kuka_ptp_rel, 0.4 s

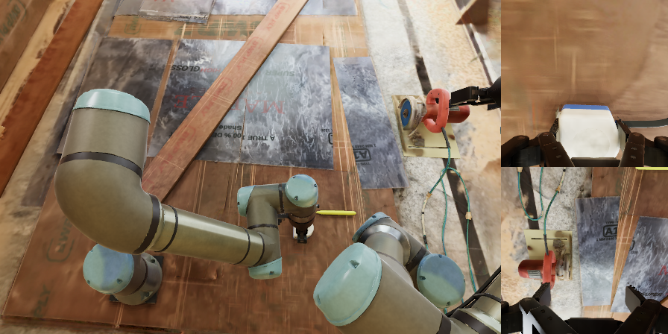R joints 46 -126 111 -95 -71 -41, 372 -457 408, 45 2 -89, -1 100 2, 88. L joints 5 -72 122 -148 -91 5, 170 -104 25, 0 -13 -99, 100 0 0, 63. Camera -120 36 992, 46 3 -88, 4 -100 -1

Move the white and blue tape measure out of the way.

L: PTP_REL {A1 0.04, A2 -2.94, A3 -1.13, A4 4.07, A5 -0.01, A6 0.04}
L: GRIP(22.5)
